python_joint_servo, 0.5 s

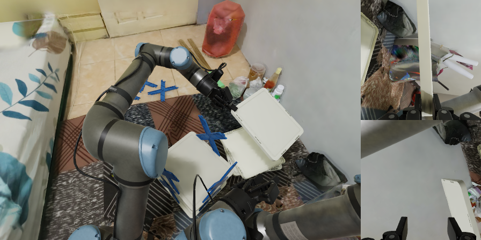R joints 16 -62 -120 -166 61 -62, 255 -241 382, 70 -69 -19, 27 51 -82, 52. L joints -98 -126 -56 -139 30 54, 547 -147 337, -48 -82 -30, -14 -26 95, 15. Camera 28 -15 943, 57 10 -81, 17 -99 0
right.servo_j([0.288, -1.084, -2.102, -2.902, 1.066, -1.085])
right.gripper.move(0.052)
left.servo_j([-1.711, -2.199, -0.975, -2.430, 0.518, 0.946])
left.gripper.move(0.015)

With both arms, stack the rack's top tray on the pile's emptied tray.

right.servo_j([0.359, -1.194, -1.945, -2.532, 1.481, -0.681])
right.gripper.move(0.048)
left.servo_j([-1.704, -2.285, -1.218, -2.186, 0.498, 1.026])
left.gripper.move(0.000)
